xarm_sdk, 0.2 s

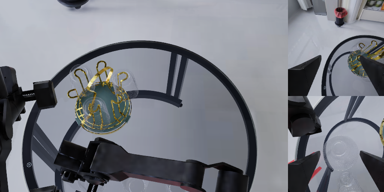R 81 119 105, 6 30 -95, 98 -22 0, 86. L 247 287 296, 73 16 -66, 22 -98 0, 82. Camera -107 -36 952, 47 2 -88, 4 -100 0
right.set_servo_cartesian([81.0, 118.8, 105.3, -179.8, -17.6, 77.1])
right.set_gripper_position(846)
left.set_servo_cartesian([247.2, 286.7, 295.8, 179.9, -48.3, 12.8])
left.set_gripper_position(810)

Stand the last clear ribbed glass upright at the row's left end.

right.set_servo_cartesian([76.0, 97.9, 147.6, -179.8, -17.7, 77.1])
right.set_gripper_position(850)
left.set_servo_cartesian([247.2, 286.6, 295.8, 179.9, -48.4, 12.8])
left.set_gripper_position(808)
